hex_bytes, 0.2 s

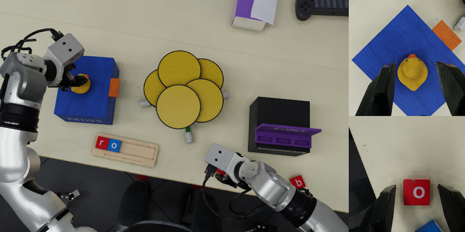R 124 819 63, -34 92 17, 48 1 88, 46. L -229 691 274, 34 89 30, 67 0 -74, 44. Camera 846, 0 97 24, 100 0 0

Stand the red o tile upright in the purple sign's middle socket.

7E980084A7F080C813712800800800800800800783
